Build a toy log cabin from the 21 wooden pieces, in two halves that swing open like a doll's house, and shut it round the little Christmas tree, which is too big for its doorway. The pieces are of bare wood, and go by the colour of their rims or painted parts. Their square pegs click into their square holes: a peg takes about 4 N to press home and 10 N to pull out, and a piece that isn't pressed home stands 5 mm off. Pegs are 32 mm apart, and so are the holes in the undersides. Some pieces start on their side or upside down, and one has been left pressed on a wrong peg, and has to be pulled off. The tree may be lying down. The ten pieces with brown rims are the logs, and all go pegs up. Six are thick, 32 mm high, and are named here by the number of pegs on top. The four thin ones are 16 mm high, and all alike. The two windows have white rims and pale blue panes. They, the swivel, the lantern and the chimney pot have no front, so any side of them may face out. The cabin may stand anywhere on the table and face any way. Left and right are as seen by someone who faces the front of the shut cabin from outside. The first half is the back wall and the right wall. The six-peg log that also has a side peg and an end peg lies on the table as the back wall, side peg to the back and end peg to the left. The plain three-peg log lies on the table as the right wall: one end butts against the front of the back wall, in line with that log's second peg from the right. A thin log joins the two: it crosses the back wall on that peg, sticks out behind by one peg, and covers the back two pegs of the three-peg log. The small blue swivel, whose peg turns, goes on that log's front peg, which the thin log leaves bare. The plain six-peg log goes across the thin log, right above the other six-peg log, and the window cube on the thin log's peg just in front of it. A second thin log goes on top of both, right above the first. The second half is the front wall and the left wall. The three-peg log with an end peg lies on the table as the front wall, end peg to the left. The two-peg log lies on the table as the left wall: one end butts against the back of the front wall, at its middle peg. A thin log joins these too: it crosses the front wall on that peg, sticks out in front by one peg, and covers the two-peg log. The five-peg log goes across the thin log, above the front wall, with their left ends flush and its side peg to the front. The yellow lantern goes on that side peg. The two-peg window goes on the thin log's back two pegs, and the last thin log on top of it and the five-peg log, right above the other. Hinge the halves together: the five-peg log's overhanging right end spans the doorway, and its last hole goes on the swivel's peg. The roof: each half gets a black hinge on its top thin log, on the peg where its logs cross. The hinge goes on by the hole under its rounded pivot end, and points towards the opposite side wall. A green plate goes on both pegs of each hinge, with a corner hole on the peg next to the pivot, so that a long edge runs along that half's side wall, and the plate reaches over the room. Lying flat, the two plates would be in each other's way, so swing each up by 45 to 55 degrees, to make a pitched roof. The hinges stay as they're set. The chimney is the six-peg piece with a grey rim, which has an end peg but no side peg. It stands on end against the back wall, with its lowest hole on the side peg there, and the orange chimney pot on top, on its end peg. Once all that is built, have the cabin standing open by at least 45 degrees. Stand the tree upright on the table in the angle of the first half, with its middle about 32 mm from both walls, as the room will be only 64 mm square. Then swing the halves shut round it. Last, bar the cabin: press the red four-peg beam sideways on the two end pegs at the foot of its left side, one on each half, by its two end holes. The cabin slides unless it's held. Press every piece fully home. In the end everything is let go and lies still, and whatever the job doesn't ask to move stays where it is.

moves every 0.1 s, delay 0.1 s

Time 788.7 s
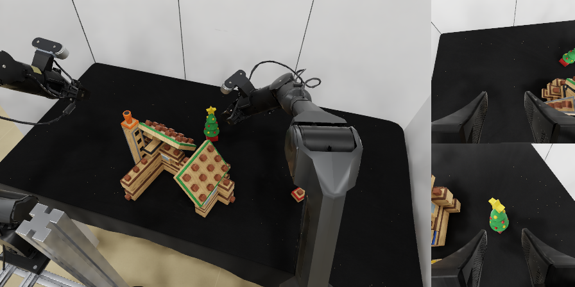C551 R511648400446573543563500578045 L419624394529576558588502453049

R524485482495509499500 L527497509498513500500
R527486478494512498500 L532497510498515500500
R531484476493514498500 L536497512498516499500
R534483475494516498500 L540499511498517499500
R534484473495517498500 L542501511498518499500
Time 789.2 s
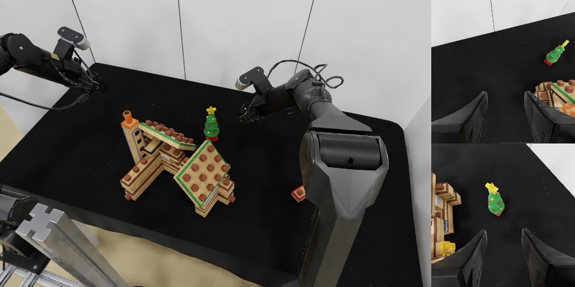C551 R522641391455577545575504567045 L432623400540577550578501437049

R532486474495516498500 L540503509498518499500
R532486475496517498500 L542506508499518498500
R533486474497518498500 L544508508499518498500
R531488474497518498500 L543509507499517498500
R530489475498517498500 L543511507500516497500
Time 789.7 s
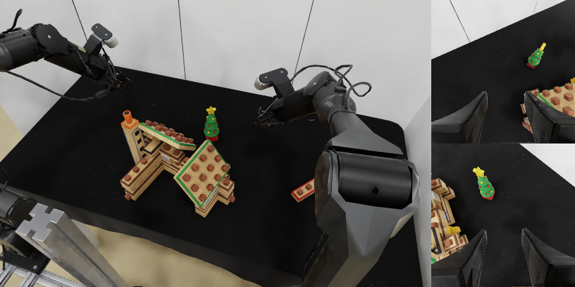C551 R532636381467580550587505550045 L446625403551577540563499422049

R529490474498517498500 L543514506501516497500
R528490473499517498500 L545515506501516497500
R521493481499513498500 L532510505502511497500
R520494481500513499500 L531512505502511497500
R521495478500514499500 L534516505502511497500
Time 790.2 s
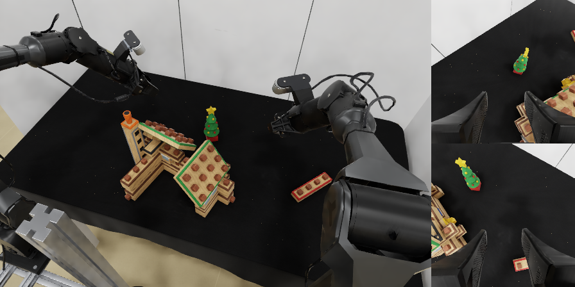C551 R541632370479582554595504531045 L461632405560574529545498411049

R524494474500516498500 L540520504503513497500
R520495481500512498500 L531515502502509498500
R519495481500513498500 L530517502502509498500
R520496477501514499500 L532520502502509498500
R522495473501517499500 L537525501503511498500
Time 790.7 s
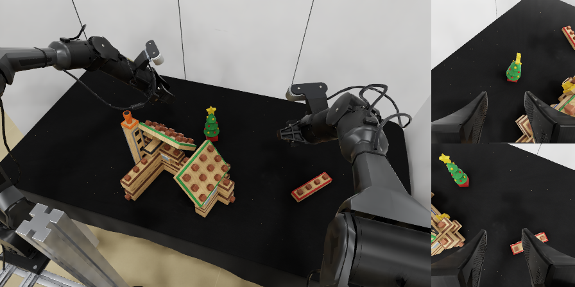C551 R548630361490582556599502513045 L474641406565573521532499405049

R518496480501513499500 L529519500502508498500
R518497480501513499500 L528519499502507498500
R519498477502514499500 L530522499502507498500
R520498472502516499500 L535527499503508498500
R516498480502513498500 L526521498502506499500
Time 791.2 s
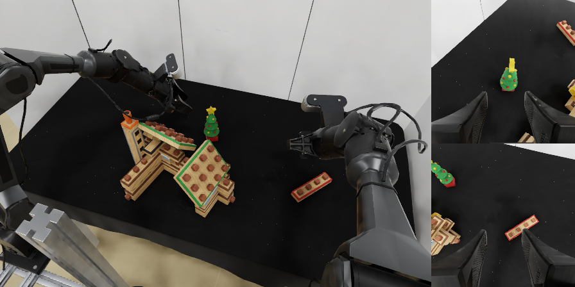C551 R554629352500582558600502497046 L483651406568571517523501403049

R517498477503515498500 L523518500501504499500
R520499470504518498500 L523517502
R518499473503516499500 L521514502
R517500473504516499500 L514509500
R515501475504515499500 L509503499
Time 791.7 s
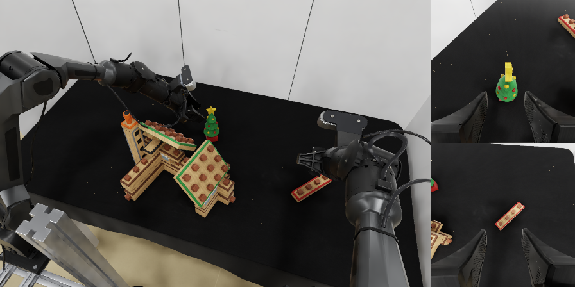C551 R559629341513579559597501478046 L490658407569571515520502402049

R515502475504515499500 L506500499
R513501481503512498500 L505499499
R511500485503510498500 L505499499
R510500487503509499500 L505500498
R509500489503508499500 L504500498
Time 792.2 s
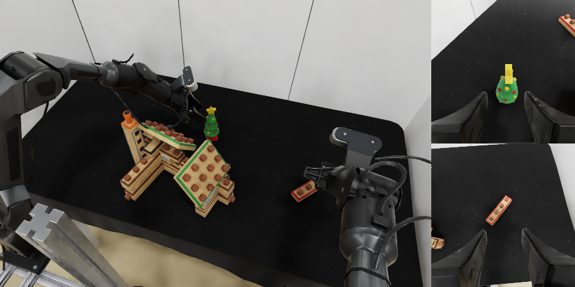C551 R563631332523577560592501462046 L491658407569571516520502402049

R508500491503507499500 L503500498
R507500492502506499500
R507500492502506498500
R507500491502506498500
R507499493502505499500
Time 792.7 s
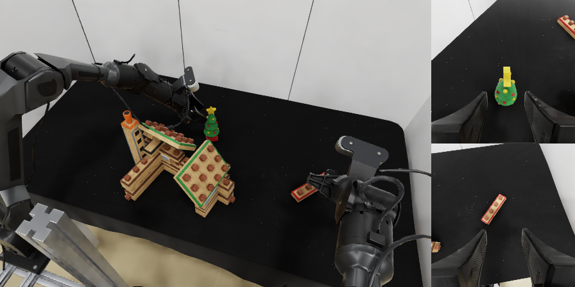C551 R565631329528576559590501456046 L492658407569571515520502402049

R505499496502503499500
R504498499
R503498500
R503498501
R502498501
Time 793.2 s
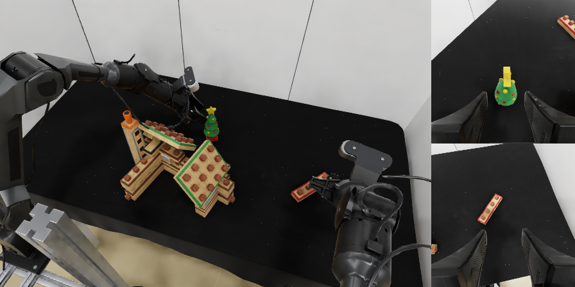C551 R566631328530575559589501454046 L492658407569571515520502402049

R501498501
hold
hold
L506505501
L510510502
L512512501501501500500
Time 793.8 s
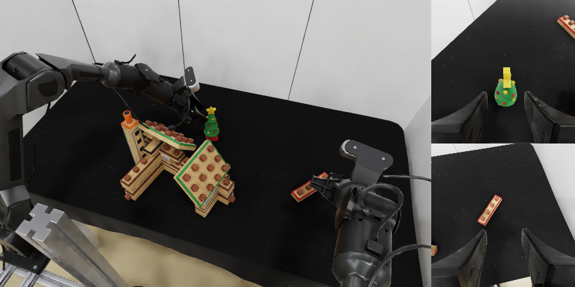C551 R566631328530574560589502454046 L493659407569571515519501402049

L509509502
L508507502
L507505503
L506505503
L506506503
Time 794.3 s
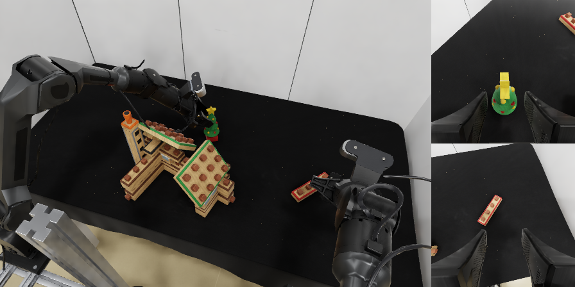C551 R566631328530574560588502453046 L497663407569571514519502402049

L505505503
L505505502
L504504502
L503502502
L501501502
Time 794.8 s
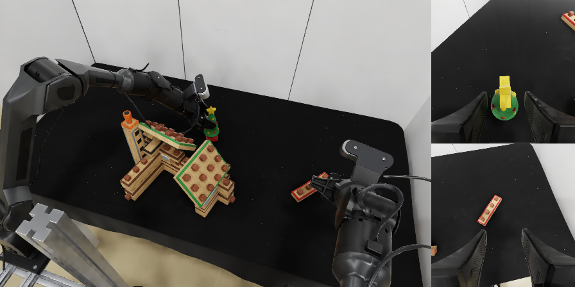C551 R566631328530574560588502453046 L499665407569571514519502402049

hold
hold
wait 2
L500499501500499500460
L500500501500499500460
L500500500500500500466
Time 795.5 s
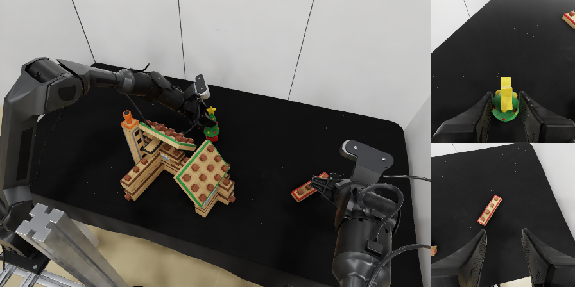C551 R566631328530574560588502453046 L499665408569571515519502402030

L500500500500500500471
L500500500500500500471
L500500500500500500471
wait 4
L501488500
L502477500500500499490
L502457499
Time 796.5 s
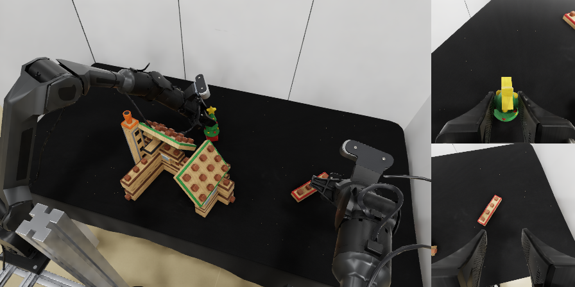C551 R566631328530574560588502453046 L499665408569571516520502402030

L501439498500502498490
L498427493500503498490
L494424490500503499490
L489425486
L486427484500501500490
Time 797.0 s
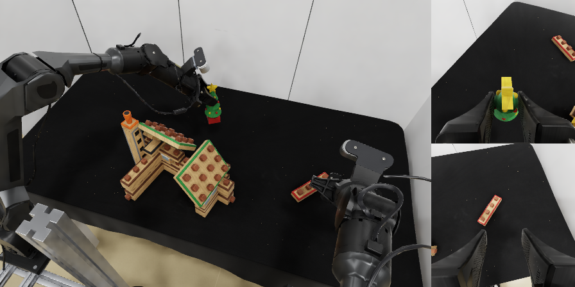C551 R566631328530574560588502453046 L499635407571569515518502402030

L494431475501501496490
L503434468502501492490
L514439460503501487490
L520443455503501484490
L523447452503499480490
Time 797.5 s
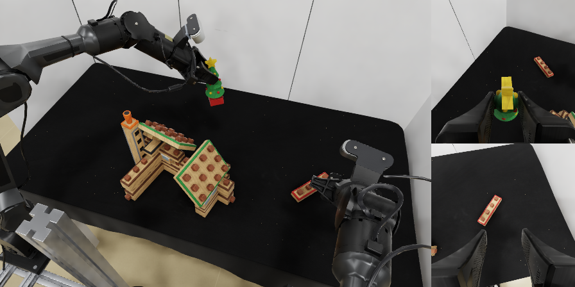C551 R566631328530574560588502453046 L503610392581557515516503401030

L523449451502498477490
L518452450501495476490
L513454450500493476490
L502463455498489479490
L493471460496487481490
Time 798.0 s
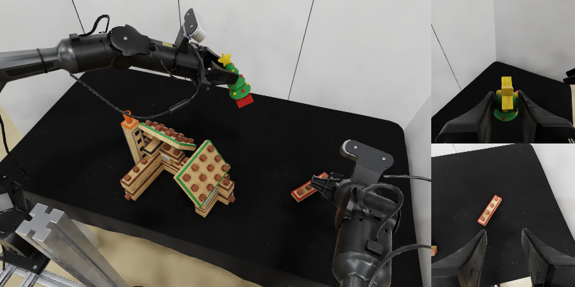C551 R566631328530574560588502453046 L511595372592533520522498402030

L489479471496488486490
L480489477496486491490
L471497478495485493490
L468502479495485495490
L465508483495486498490
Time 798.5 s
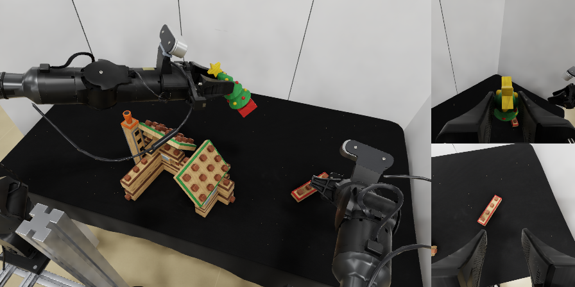C551 R566631328530574560588502453046 L504591359591521535538487409030

L463513486495486501490
L461517487495487503490
L470513492497490502490
L469514493498492503490
L466516493499492504490
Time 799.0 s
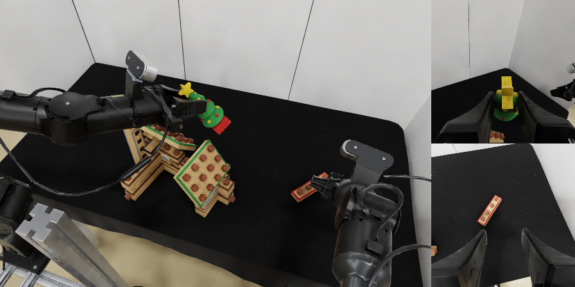C551 R566631328530574560588502453046 L491597353584526548553482417030

L462519492498491505490
L470514495499493504490
L469514496500494504490
L466515495501494504490
L461518495502494504490
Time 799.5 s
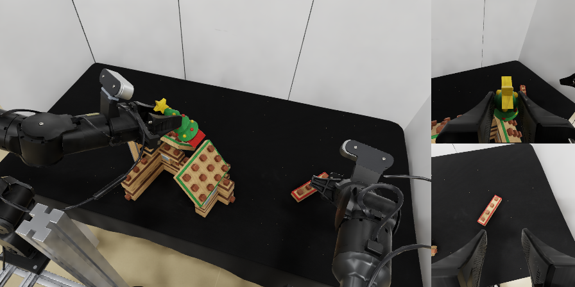C551 R566631328530574560588502453046 L478604349577533555562484423030

L469513498502495503490
L469515500502495502490
L467518500502495502490
L463522500503494502490
L472515501503495501490
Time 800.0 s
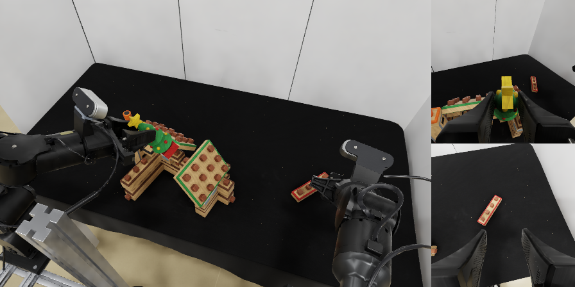C551 R566631328530574560588502453046 L463613347571535561568490427030

L483522504501495503490
L491530505500495506490
L494540505499496508490
L496531505499497507490
L499534506497497508490
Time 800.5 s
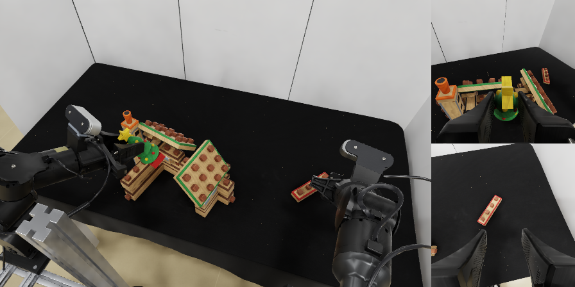C551 R566631328530574560588502453046 L459623349565541565573494431030

L503538506495497509490
L504545506494496511490
L503536504495498508490
L502535506494497508490
L500538509493496508490
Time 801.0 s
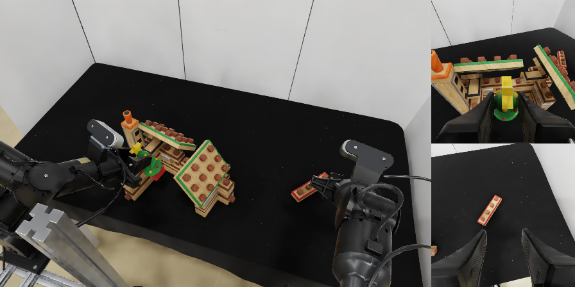C551 R566631328530574560588502453046 L460639351553554565578499437030

L500544510492496510490
L500534507493498507490
L503532511494498507490
L504532515494497506490
L505531517494497506490
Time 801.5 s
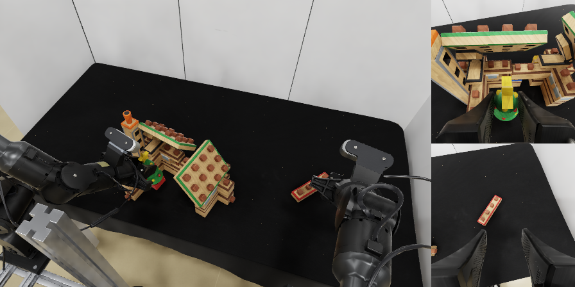C551 R566631328530574560588502453046 L460653356542566562582502443030

L507525514495498504490
L506516509497500502490
L507510509
L508507511
L509505511
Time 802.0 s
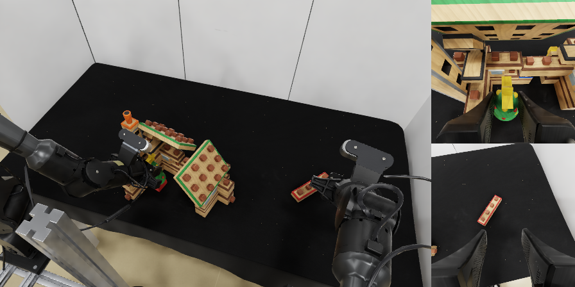C551 R566631328530574560588502453046 L462660360538570560584502445030

L508504510499501500490
L507504508
L506504508
L505504508
L506504508
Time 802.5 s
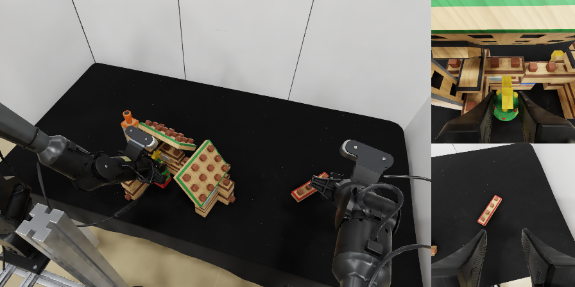C551 R566631328530574560588502453046 L464662364537571560584502445030

L505503505
L503502503
L502501501
L502501501
hold
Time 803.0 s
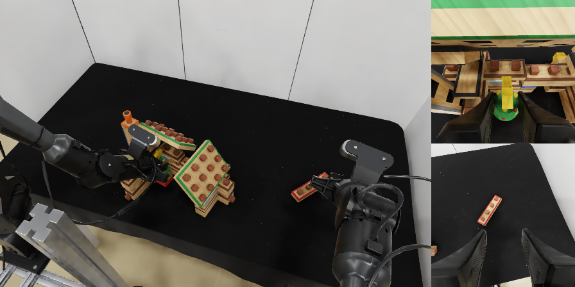C551 R566631328530574560588502453046 L465662365538571560584502445030

hold
hold
hold
hold
hold
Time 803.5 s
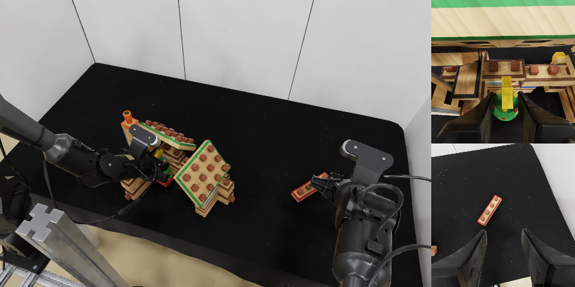C551 R566631328530574560588502453046 L465662365538571559583502444030

hold
L499502500
L498505501499499501490
L497506501
L497506501
L498505501
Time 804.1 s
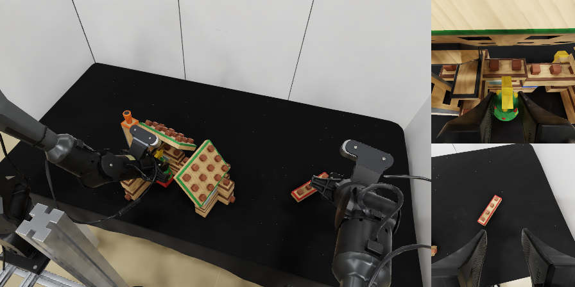C551 R566631328530574560588502453046 L465664366537571559583502445030

L498505500501500501507
L498505500
L497504500501500501514
L496502501
L496502501501499501511
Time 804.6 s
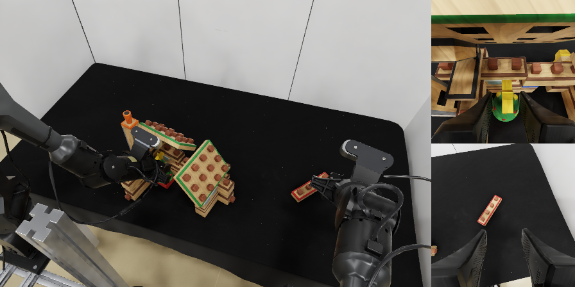C551 R566631328530574560588502453046 L465665366538571559583501445043

L495502501
L495502501
L496501501
L496501500
L497501500
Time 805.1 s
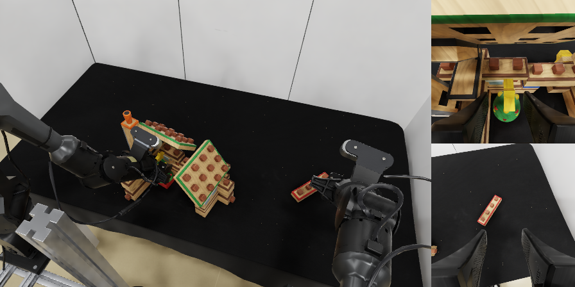C551 R566631328530574560588502453046 L465665366537571560584502445046

L498501500
L498501500
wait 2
R496501511498500506500 L497491494501500499500
R491502521496500511500 L495481488502501497500
R486504528494501515500 L493469483504502495500
R483510528492502517500 L493462480504503494500
R483512525492502516500 L493461480504503494500
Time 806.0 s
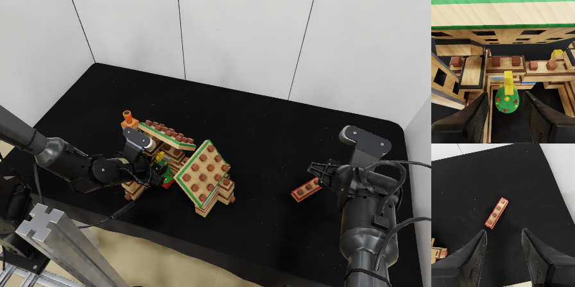C551 R563630337521579557588510453046 L462656361541567562583502444046

R487511516494501512500 L496473486503502495500
R488510513494501510500 L499476492503502495500
R488511512494501510500 L502476495503502495500
R488510511494501509500 L503475495504503495500
R489510509495501508500 L504477496504503495500
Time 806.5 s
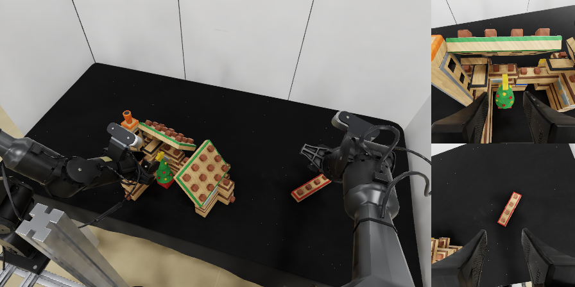C551 R559633344512585552586517452046 L460648358545562565582502442046

R490509507495501507500 L505479496503502495500
R492508505495501506500 L505481496502502495500
R492508504496501506500 L506483496501502495500
R493508504496501506500 L507483497501502495500
R493508504496501505500 L507483497501502495500
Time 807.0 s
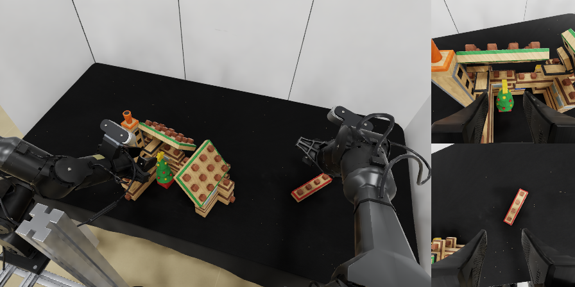C551 R558634346509586550585520451046 L459644357547559566581502441046

R493507504496501505500 L507482497501502495500
R493507502496501504500 L507485497501502495500
R495507500496500504500 L507488497500502496500
R496506498497500503500 L507490497500502496500
R497506498497500503500 L507491497500502496500
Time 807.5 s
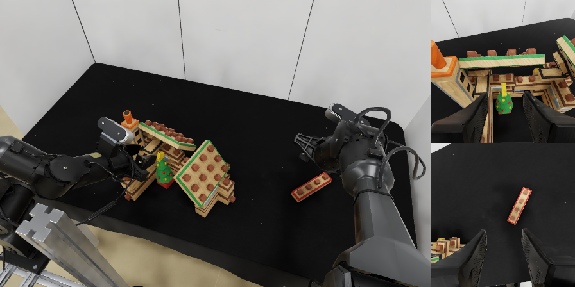C551 R556634348507587549584522450046 L460641357548557567580502441046

R497506498497500502500 L507491498499501496500
R497506498497500502500 L507491498499501497500
R498504498 L506493498500501497500
R498503499 L504496498
L502498499
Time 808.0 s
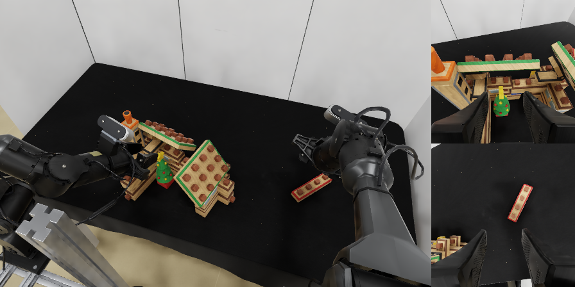C551 R556635348505588547583522449046 L461640356550556566580500440046

hold
hold
hold
hold
R493504509498500504490 L501485499502501497500
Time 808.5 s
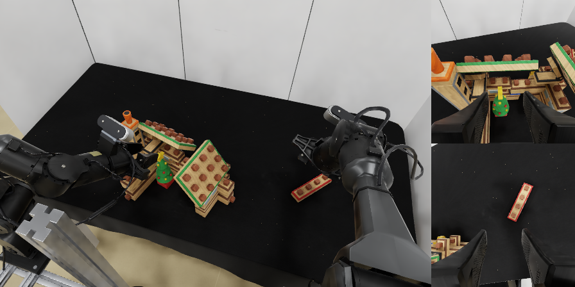C551 R556636348505588546583522449046 L461639356550555566580500440046

R485509517495501508490 L501470499505502494500
R480512524493501511494 L501459500508502492500
R484509517494501508500 L499469501506501494500
R481511518493501508485 L500470503504499492500
R476514521492501509485 L502467504502499489500
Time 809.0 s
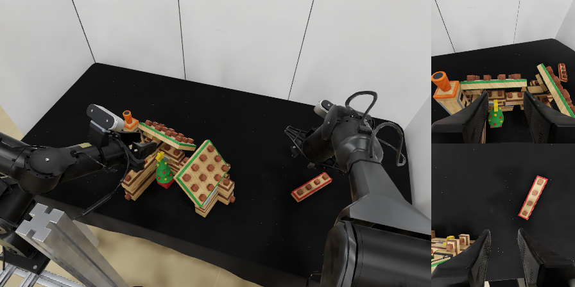C551 R550640355496592539581526447029 L462627356557546568578494438046

R474517523491502511493 L504464504501499487500
R471519522490502511486 L506467505499499487500
R470520520489502511487 L507471506497499486500
R469521519489502510494 L508474506496499486500
R468522517489502509492 L510478505494500485500
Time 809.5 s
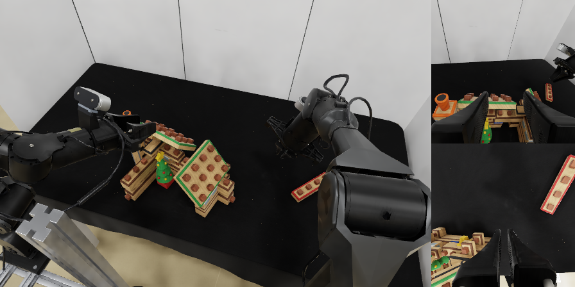C551 R538648365483595525575529441008 L465613358564535569577478440046

R467523516489502509492 L512480505493501485500
R467523514489502508500 L512482505492501486500
R467524512488502508500 L512483505491502486500
R466525510488502507500 L513485506491502487500
R466525508488502507500 L513486506490502487500
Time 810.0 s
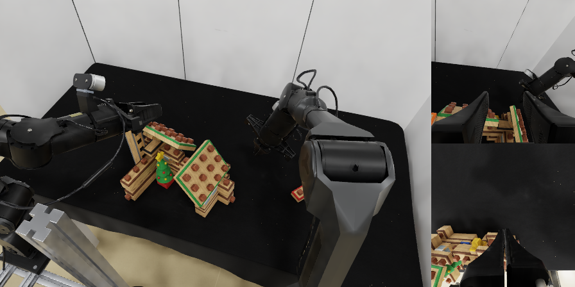C551 R525659372473596511570527434000 L469605361570528565570456444046

R467526506489502506500 L513488506490502487500
R469528504490502506500 L513490507489503488500
R470529502491501505500 L513492507489503489500
R475531500494501503500 L514492509487504489500
R480532498496501502500 L515493511484504488500
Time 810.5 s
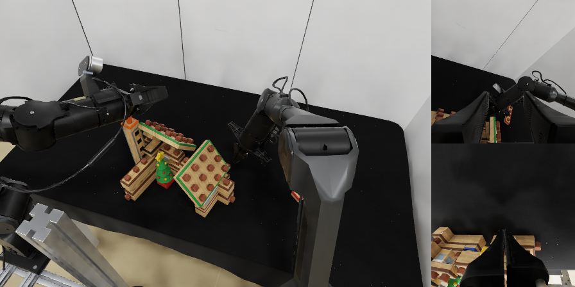C551 R513672373466594498568522430000 L473599364576523560558435451046

R489521500 L514494513481504488500
R495511501 L513496513479505488500
R499504500 L509499515478504490500
R500502499 L506502515477504492500
R500502498 L502505516477503494500
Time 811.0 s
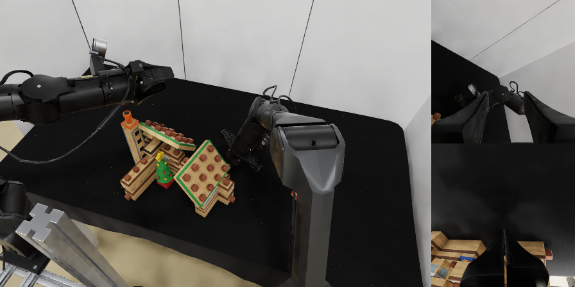C551 R510677373465594496567522429000 L476595371583523551543415470046

R500502498 L499507516475503495500
R500501498 L494511515473501497500
L490514515473500500500
L486517515474499502500
L484518515474497502500
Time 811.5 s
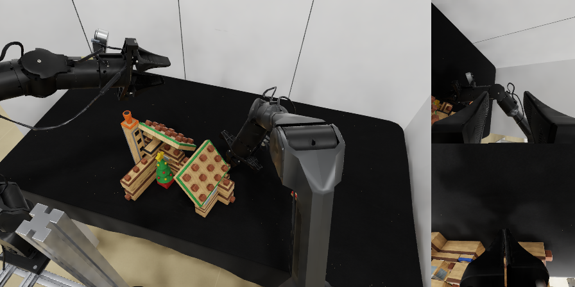C551 R510678373466594496567522429000 L472598379584536541537407505046

L481519513475496503500
L479520512475495504500
L477521511475495505500
L476522511475494505500
L474524510475493506500
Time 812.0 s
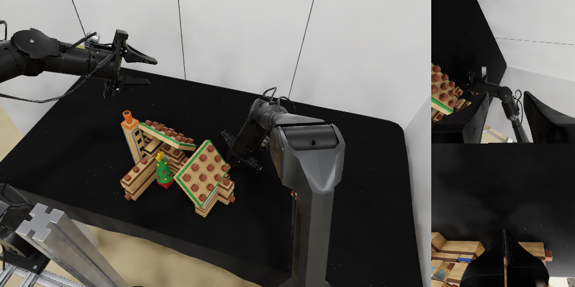C551 R510678373466594496567522429000 L463603384580550534539415535046

L474525509476492506500
L473526507476492506500
L472526507476492507500
L472528506476492507500
L472529505476492507500
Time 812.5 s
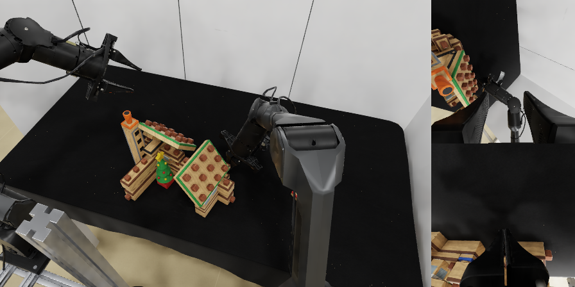C551 R510678373466594497567522429000 L450613388570568524539436567046

L473533504476493507500
L473535503476494507500
L475538502476496507500
L477540502476497506500
L484531500482498504500
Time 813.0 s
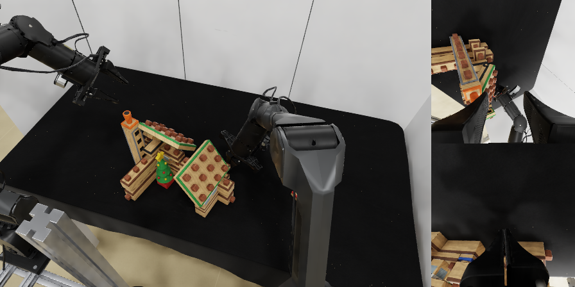C551 R510678373466594497567522429000 L440627390561579507538464585046

L489533499484501502500
L492537498485504501500
L492543498484505501500
L494546495484507500500
L496548491485508499500
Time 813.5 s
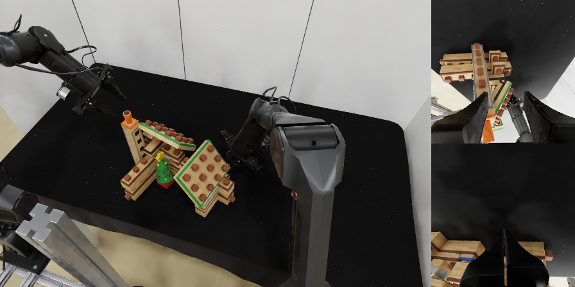C551 R510678373466594497567522429000 L437640391558581491542479588046

L498548489485509497500
L499534490489507497500
L501532488489506496500
L503532486489506495500
L503533484489505495500
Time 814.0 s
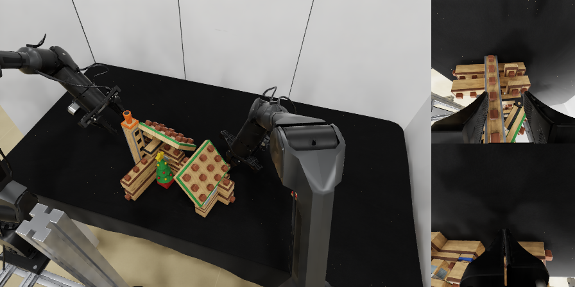C551 R510678373466594497567522429000 L436657387557578472552492585046

L503529485490504495500
L503521489492502496500
L505516491494501497500
L507514492495500497500
L507512492495500497500
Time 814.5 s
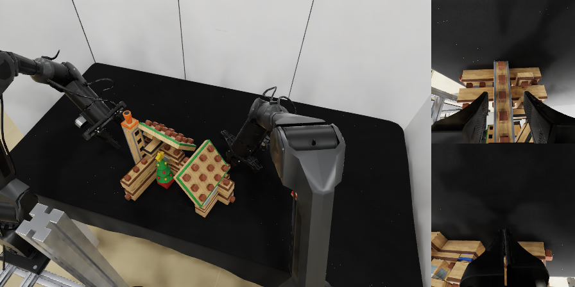C551 R510678373466594497567522429000 L436664384557574465556496583046

L508511492495500498500
L508510492496500498500
L508510492496500498500
L508510492496500498500
L507509492496500498500
